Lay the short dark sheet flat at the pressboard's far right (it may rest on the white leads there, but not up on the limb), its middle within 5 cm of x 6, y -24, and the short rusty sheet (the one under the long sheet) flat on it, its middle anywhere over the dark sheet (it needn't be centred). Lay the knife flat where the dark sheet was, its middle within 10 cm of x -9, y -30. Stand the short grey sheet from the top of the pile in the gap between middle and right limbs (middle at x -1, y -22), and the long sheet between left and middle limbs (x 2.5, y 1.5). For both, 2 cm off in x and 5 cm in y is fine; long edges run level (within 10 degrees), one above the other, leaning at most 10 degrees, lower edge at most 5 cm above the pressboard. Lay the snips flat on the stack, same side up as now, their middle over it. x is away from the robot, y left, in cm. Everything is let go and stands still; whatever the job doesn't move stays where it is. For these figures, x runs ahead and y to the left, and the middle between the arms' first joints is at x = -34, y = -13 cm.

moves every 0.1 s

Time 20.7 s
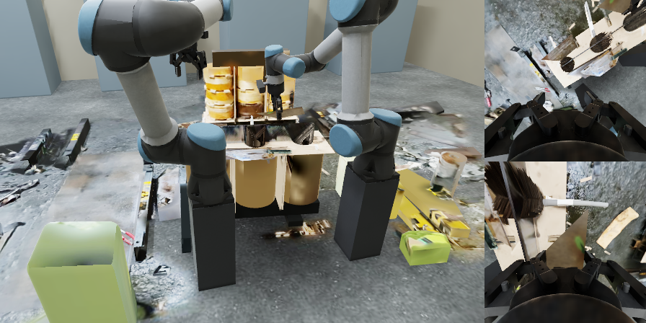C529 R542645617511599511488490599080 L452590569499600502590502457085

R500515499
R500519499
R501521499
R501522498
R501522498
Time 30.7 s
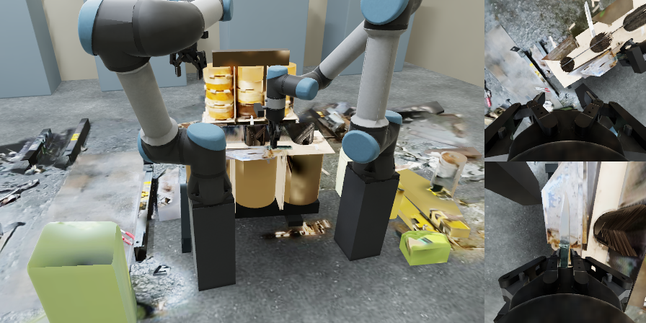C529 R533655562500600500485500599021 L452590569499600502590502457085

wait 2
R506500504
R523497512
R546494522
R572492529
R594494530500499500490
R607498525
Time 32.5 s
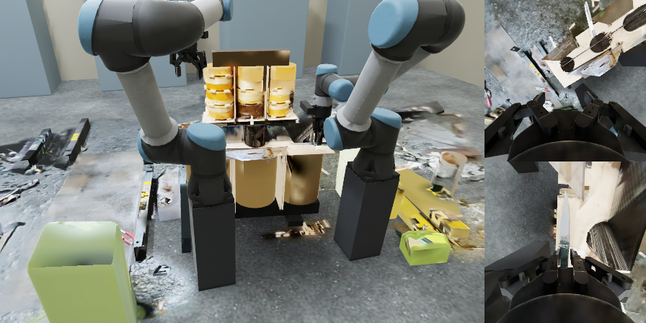C529 R581656571500600500484500599021 L452590569499600502590502457085

R501502498
R500502498
hold
hold
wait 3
R500504501
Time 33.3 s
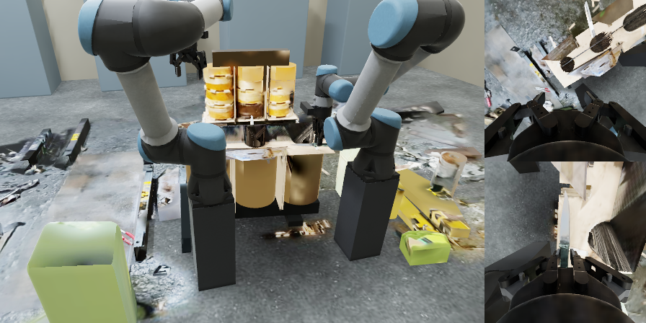C529 R581657571500600500484500599021 L452590569499600502590502457085

R500508501
R500513501
R500516500
R500515500
R500513500
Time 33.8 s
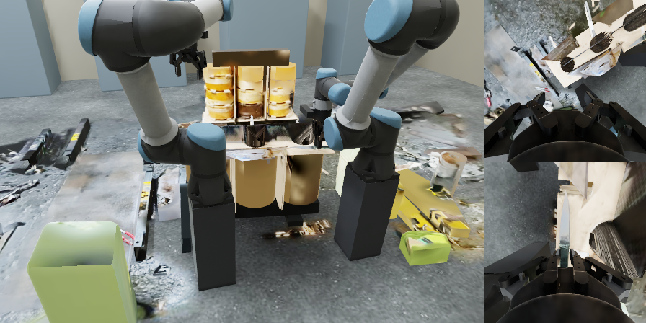C529 R581660571500600500484500599021 L452590569499600502590502457085

R500510500
R500508500
R500506500
R501504500
R501502499500500500515
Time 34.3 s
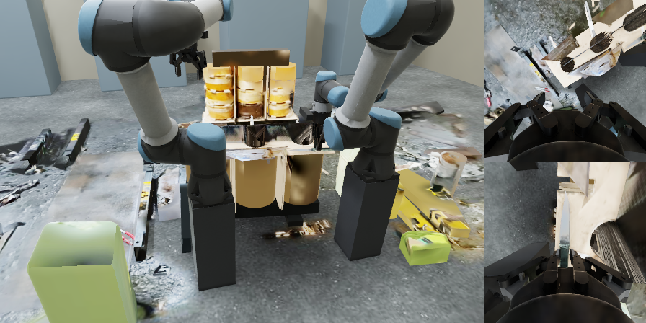C529 R581663571500600500484500599021 L452590569499600502590502457085

R501501499500500500515
R501501499500500500515
R500500500500500500515
R500497500500500500515
R500494500
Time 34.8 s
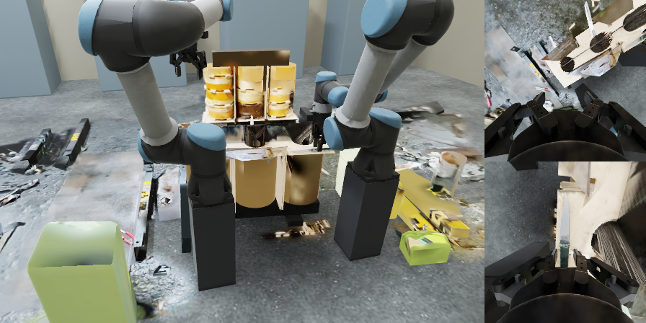C529 R581663571500600500484500599036 L452590569499600502590502457085

R500488501
R500483501
R495478499509499501500
R489475497517499503500
R490480497517499503500
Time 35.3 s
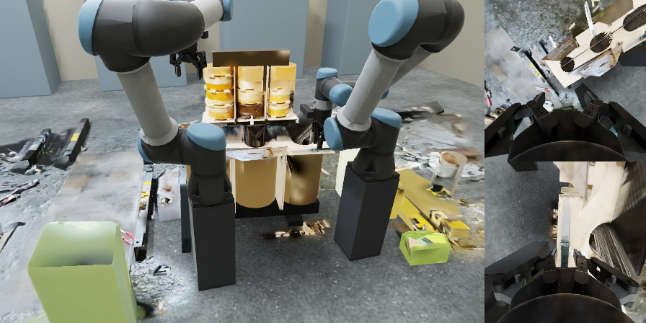C529 R580658570499600505483495598036 L452590569499600502590502457085

R492486497513499502500
R495491498508500501500
R497495500504500501500
R499497500
hold
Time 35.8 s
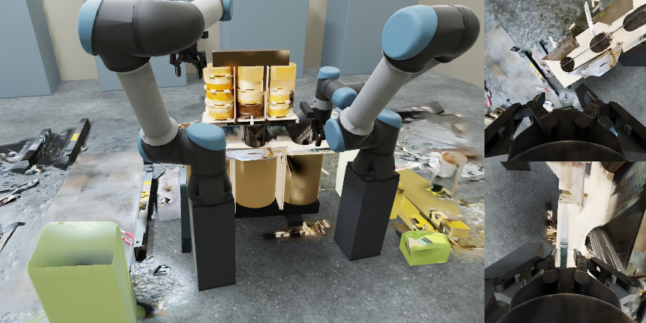C529 R578655569497599514483486598036 L452590569499600502590502457085

hold
hold
hold
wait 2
R500500500500500499500
R498500500501500497500
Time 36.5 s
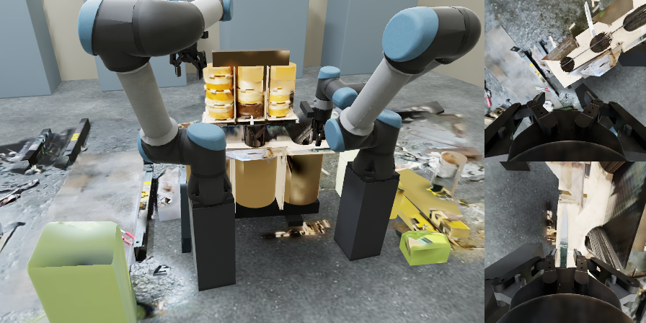C529 R578655569497599514483486598036 L452590569499600502590502457085

R496499500502500495500
R493497501504500493500
R489495502506500490500
R483493503509500489500
R476491503513500487500
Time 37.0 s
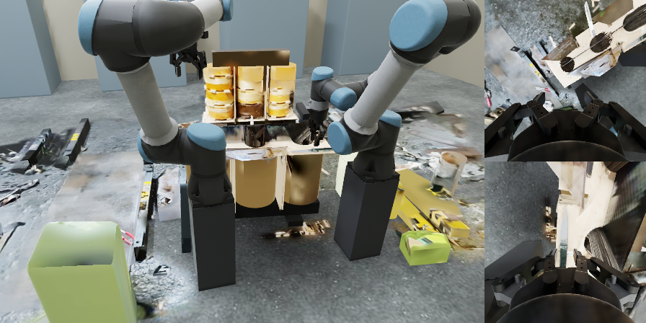C529 R576655569505598518482483597036 L452590569499600502590502457085

R467490503517500488500
R457490501521499489500
R447490497525499492500
R437490490529498495500
R429491482531497500500
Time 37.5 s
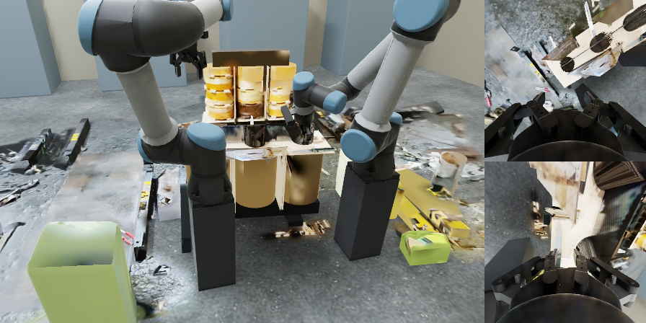C529 R564652569515591538478465591036 L452590569499600502590502457085

R423492471533495505500
R420493460533494510500
R421494450532493514500
R425496441530492517500
R433497436527491520500
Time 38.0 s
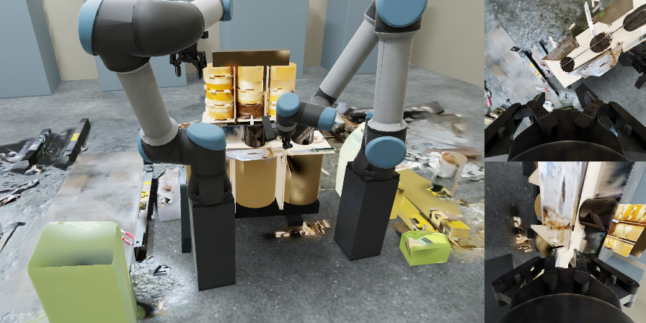C529 R541650557505574567478436573036 L452590569499600502590502457085

R442498434523491520500
R452499437519491520500
R463499445515492517500
R474499458510494513500
R484499472506496509500
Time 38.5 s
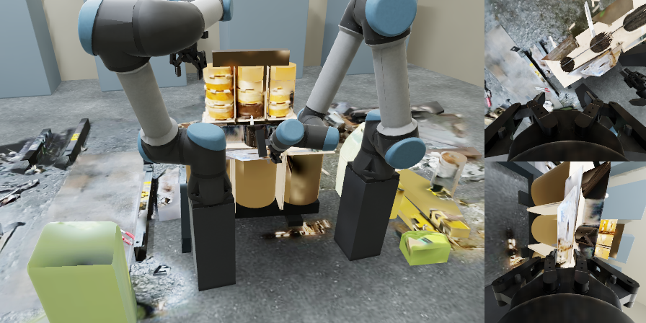C529 R528650540487560579486420558036 L452590569499600502590502457085

R490499483504498506500
R494499491502499503500
R496499496
R497499498
R498500499
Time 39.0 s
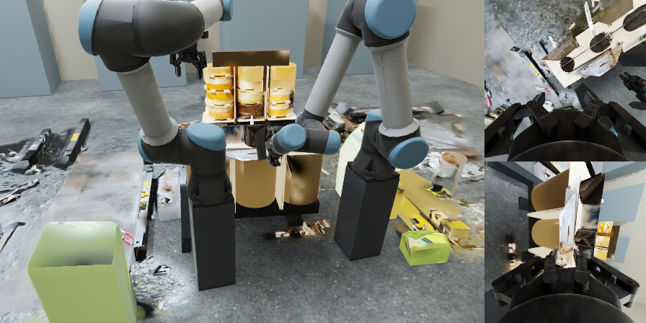C529 R527650537484558580488418556036 L452590569499600502590502457085

hold
hold
hold
hold
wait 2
R499504502503500501488
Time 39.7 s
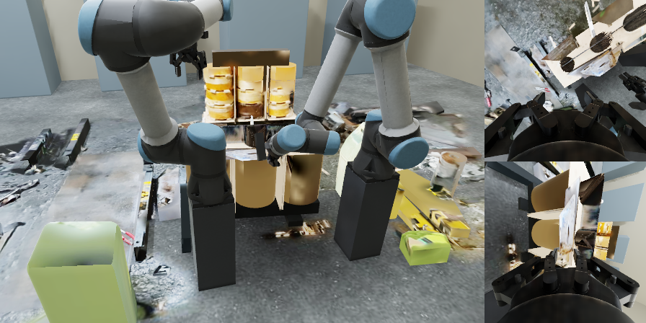C529 R526650537483557580488418556036 L452590569499600502590502457085

R497509505507500502488
R496513507510500502488
R495516508513500503490
R494518509514500503494
R494519509514501503500
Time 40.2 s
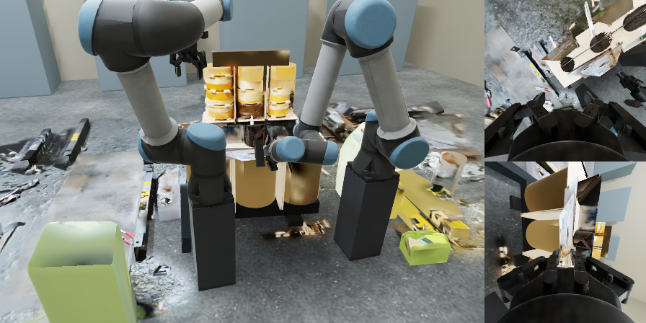C529 R525654539482548586490412547025 L452590569499600502590502457085

R493519509515501503500
R494519509516501503500
R494519510515500503500
R494518511513500502500
R496514509510500502500
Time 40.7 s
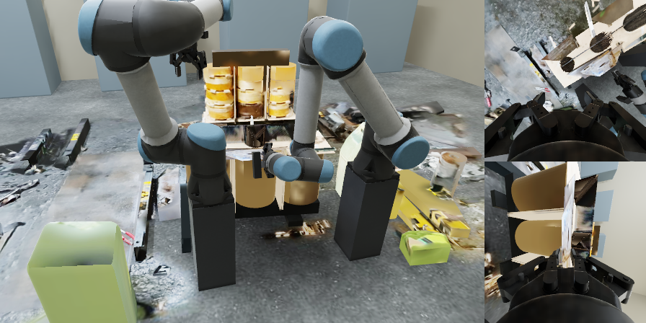C529 R523660542481534592493406533025 L452590569499600502590502457085

R496511510506500501500
R497508512504500500500
R497507512
R498505512
R498504511
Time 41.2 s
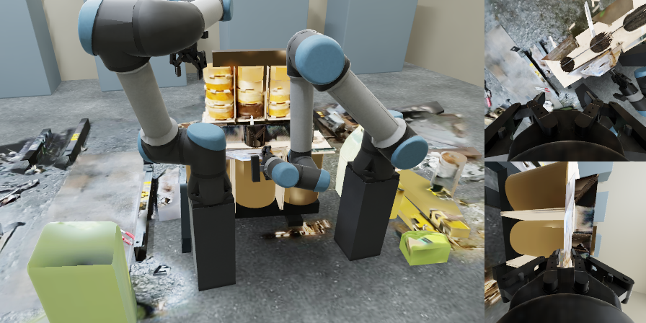C529 R522662545481530593494405529025 L452590569499600502590502457085

R499503509
R499503508
R500502505500500500476
R500502503499500500476
R500501502499500500476
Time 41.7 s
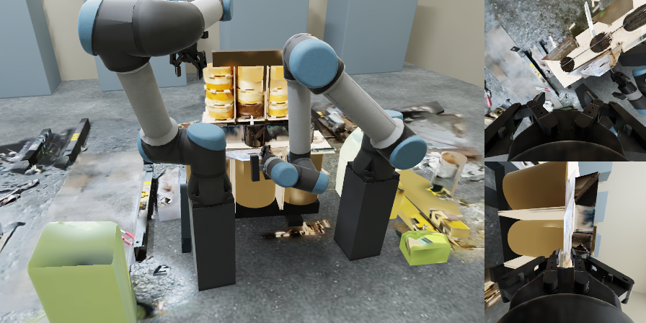C529 R521663547481530594494404529021 L452590569499600502590502457085

hold
R500501501500500500484
hold
hold
hold
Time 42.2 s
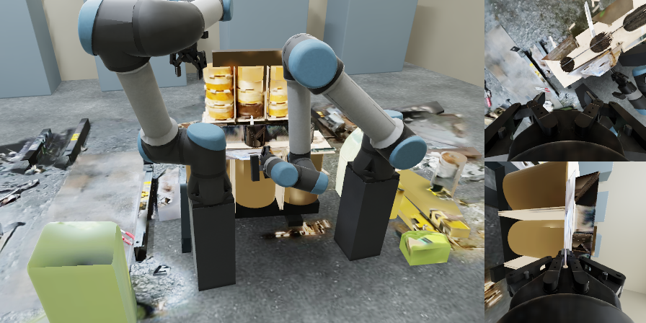C529 R521663547481530593494405529004 L452590569499600502590502457085

R500496500
R500492501
R500483501
R500475502
R500477502
R500482501
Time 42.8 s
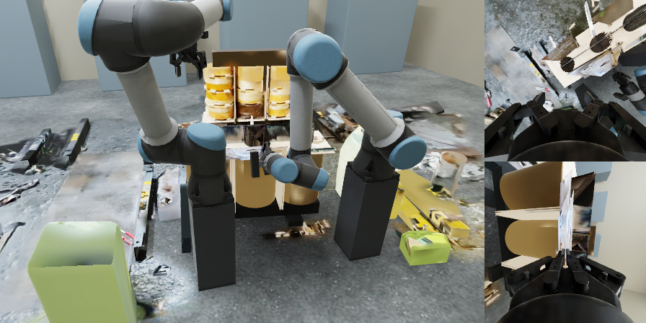C529 R521659547481530594494405529004 L452590569499600502590502457085

R500488501
R500493500
R500496500
R500497500
R500498500
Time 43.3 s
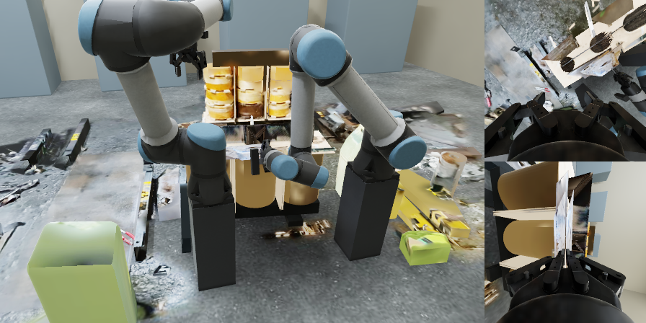C529 R521657547481530594494405529004 L452590569499600502590502457085

hold
hold
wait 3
R502489501492501499497
R503478502484501498497
R509472509478502497497
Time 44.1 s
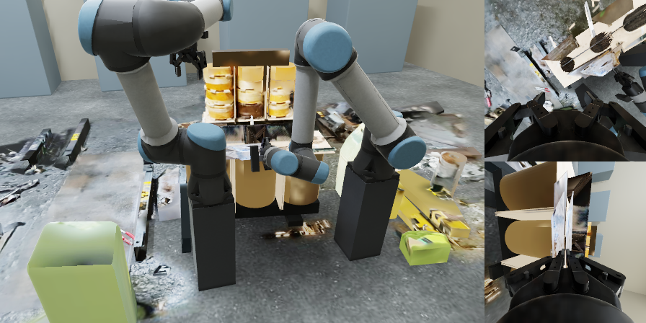C529 R521654548481535592493406534004 L452590569499600502590502457085

R515468515474502496497
R522469522472502496497
R527470527470502496497
R532470532469502496497
R536469535469502496497
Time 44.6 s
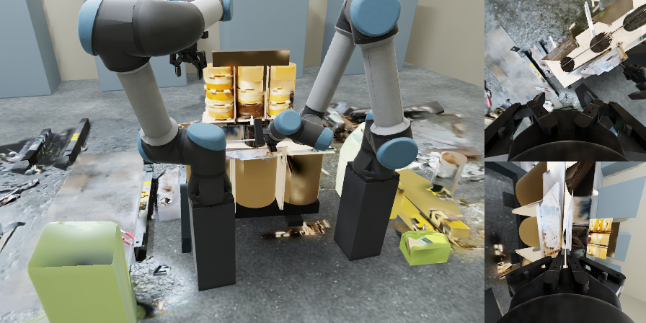C529 R527645555486561578490421560004 L452590569499600502590502457085

R538468538469502496497
R540466539469502496497
R541466540468502496497
R541465540468502496497
R541464540468502496497
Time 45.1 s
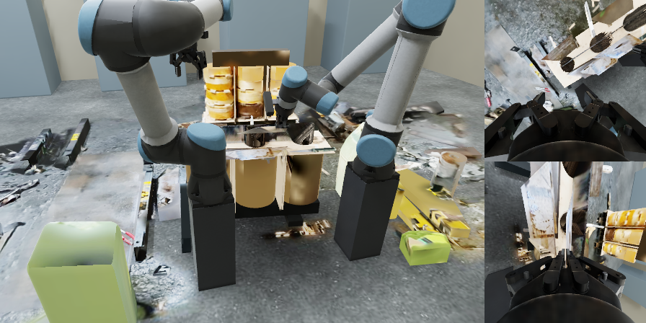C529 R539635567491584554488445583004 L452590569499600502590502457085

R540463540468502496497
R540462541469502496497
R540461541469502496497
R540461541469502497497
R539461541469502497497
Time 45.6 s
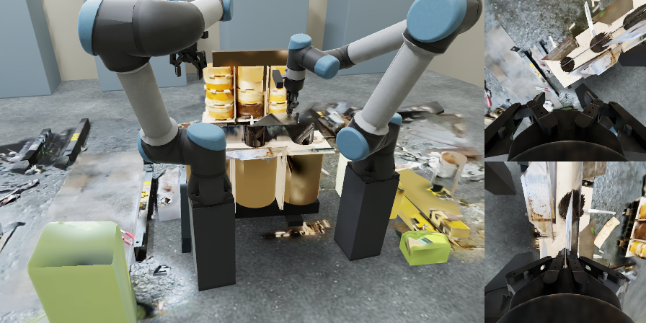C529 R551625580497597524488476596004 L452590569499600502590502457085

R530469531476502498497
R520478522484502499497
R511486513491501500497
R505493507495501500497
R502497504
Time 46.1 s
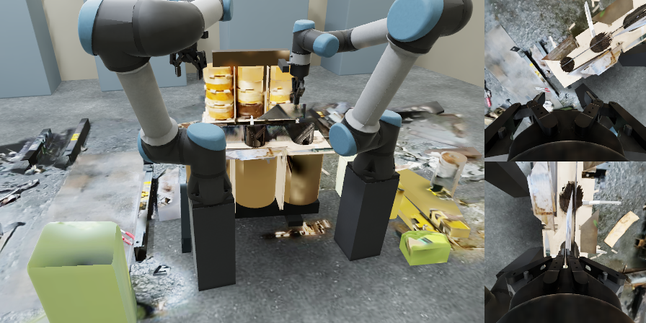C529 R557618586499600508489492599004 L452590569499600502590502457085

R501498502
hold
hold
hold
hold
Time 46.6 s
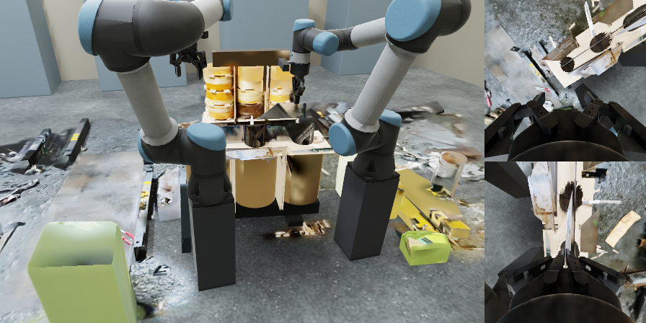C529 R557618586499600506490494599004 L452590569499600502590502457085

hold
R499504500
R499508500
R499512500
R499514500
R500516500
R500516500
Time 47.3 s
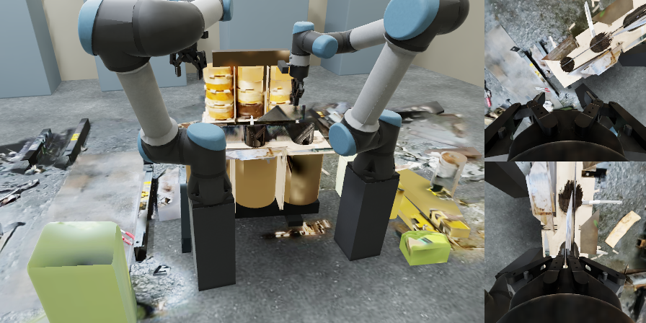C529 R557621587499600507490493599004 L452590569499600502590502457085

R500517500
R500517499
R500517499
R501517500
R501515503
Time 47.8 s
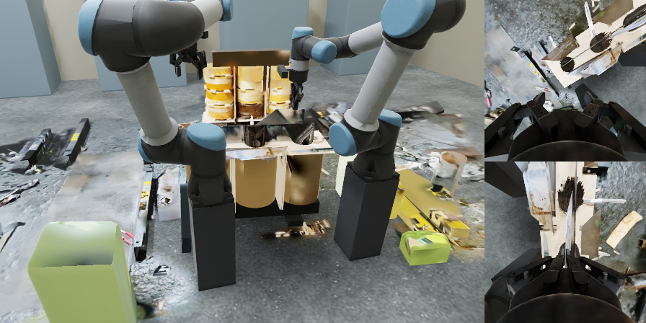C529 R556625587499600507490493599004 L452590569499600502590502457085

R500514505
R500511508
R500509510501500499497
R500508512
R500507513
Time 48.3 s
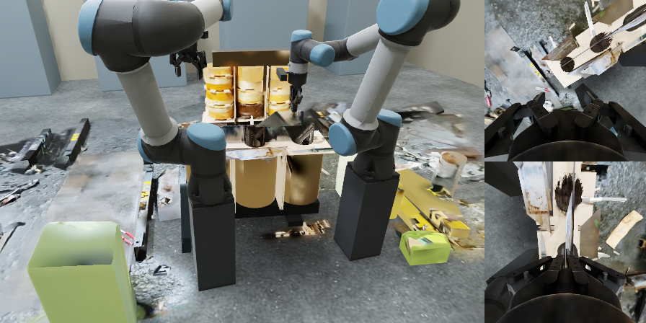C529 R556628590499600507489493599004 L452590569499600502590502457085

R500507514
R500506515
R500507512501500500497
R500509508502500500497
R500510505
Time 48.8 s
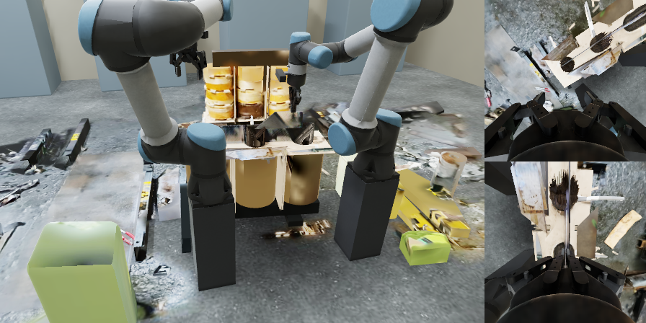C529 R556630593499600508489492599003 L452590569499600502590502457085

R501512502503500500497
R501513501
R501514500503500500497
R501514499503500500497
R501514499503500500497
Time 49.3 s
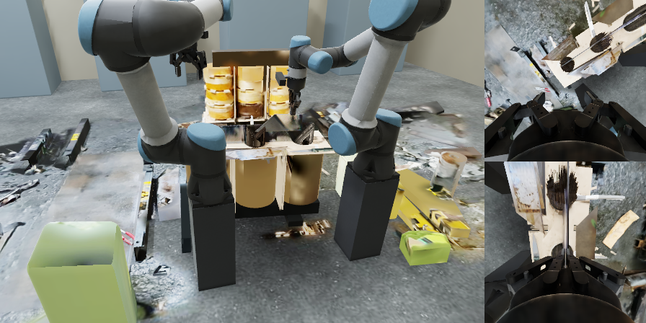C529 R556633594499599511489489599003 L452590569499600502590502457085

R504513499
R507513500
R510512500500500500497
R512511501
R510509501
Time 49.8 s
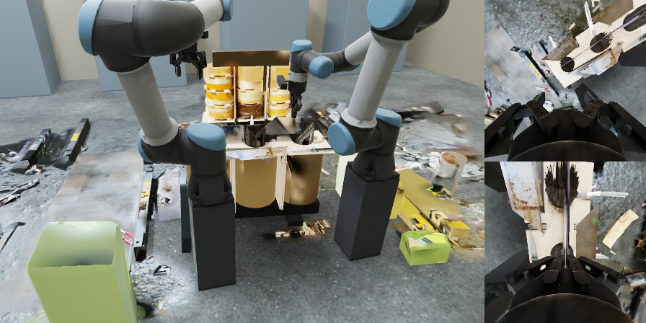C529 R557637594499599512489488599003 L452590569499600502590502457085

R510508501498500500497
R509507501
R509506500
R509506500
R509506500
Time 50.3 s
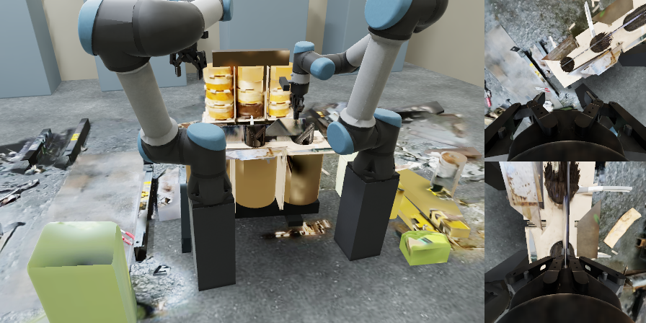C529 R560638595499599511489489599003 L452590569499600502590502457085

R508506500
R508505500499500500497
R507504500
R507504500
R506503499
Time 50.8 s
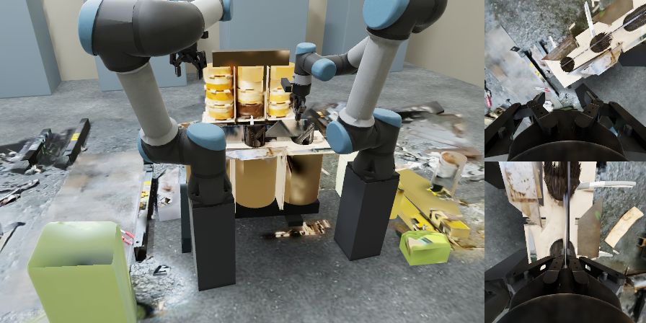C529 R562640595499599510489490599003 L452590569499600502590502457085

R506503499
R505503499499500500497
R505503499
R504502499
R504502499
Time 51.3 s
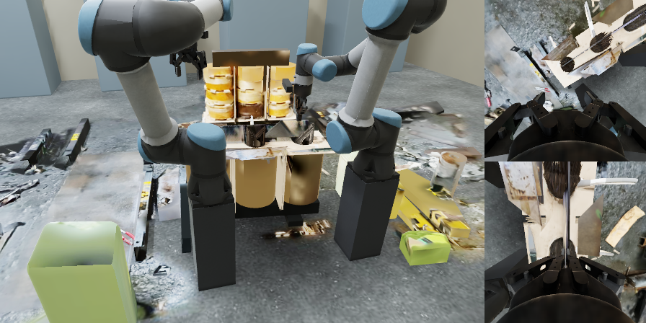C529 R563640595499600510489490599003 L452590569499600502590502457085

R504502499
R504503499
R504503499
R504503499
R504503499
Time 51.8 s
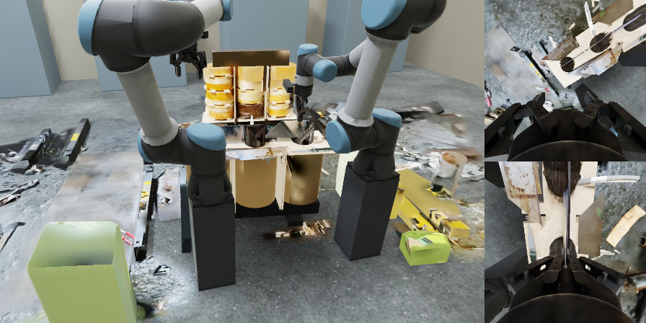C529 R564641595499600509489491599003 L452590569499600502590502457085

R504503499499500500497
R504502499
R503502499
R503501499
R502501499
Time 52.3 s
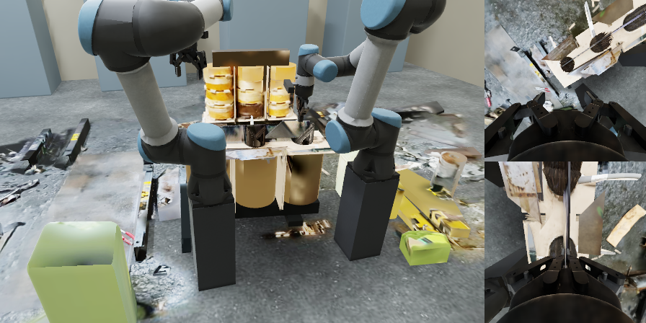C529 R565641596499600509489491599003 L452590569499600502590502457085

R502501499
R501501498
hold
hold
hold
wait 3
